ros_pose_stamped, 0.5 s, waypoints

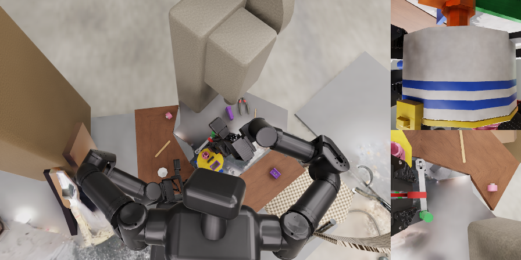R 352 -12 178, 32 36 -88, 73 -69 -1, 10. L 205 -60 119, 29 -96 -7, 3 -6 100, 13. Camera 20 58 1302, 32 1 -95, 6 -100 1
right_pose: {position: {x: 0.3521, y: -0.0115, z: 0.1780}, orientation: {x: -0.890, y: -0.381, z: -0.226, w: 0.104}}
right_gripper: {position: 0.0097}
left_pose: {position: {x: 0.2049, y: -0.0597, z: 0.1189}, orientation: {x: 0.721, y: 0.111, z: 0.095, w: 0.677}}
left_gripper: {position: 0.0133}

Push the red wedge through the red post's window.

right_pose: {position: {x: 0.3456, y: -0.0184, z: 0.1780}, orientation: {x: -0.890, y: -0.383, z: -0.225, w: 0.107}}
right_gripper: {position: 0.0000}
left_pose: {position: {x: 0.2049, y: -0.0598, z: 0.1188}, orientation: {x: 0.722, y: 0.112, z: 0.094, w: 0.676}}
left_gripper: {position: 0.0000}
